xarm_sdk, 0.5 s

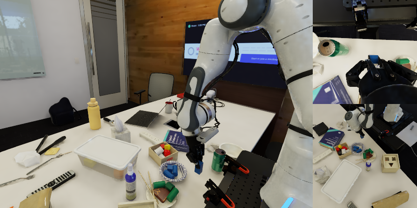R 322 -72 103, -36 2 -93, 7 100 -1, 28. Camera 92 549 642, 61 -72 -34, -76 -65 3
arm.set_servo_cartesian([322.4, -72.2, 102.6, -179.2, -21.4, 175.6])
arm.set_gripper_position(275)

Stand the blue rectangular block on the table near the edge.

arm.set_servo_cartesian([291.7, -23.3, 72.6, -180.3, -20.2, 174.5])
arm.set_gripper_position(4)
